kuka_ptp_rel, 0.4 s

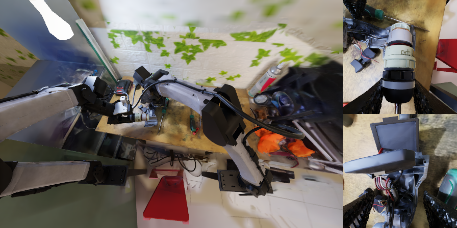R joints 50 141 123 -51 2 51, 368 119 44, 27 25 -93, 0 -97 -26, 76. L joints -1 86 51 -50 33 81, 254 213 76, 6 -55 -83, -100 -10 0, 43. Camera 34 -15 561, 45 5 -89, 4 -100 -3

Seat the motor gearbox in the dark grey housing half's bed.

R: PTP_REL {A1 0.08, A2 0.45, A3 0.14, A4 0.26, A5 0.02, A6 0.07}
R: GRIP(76.9)
L: PTP_REL {A1 -0.85, A2 0.63, A3 -1.00, A4 2.04, A5 0.08, A6 -1.14}
L: GRIP(0.0)
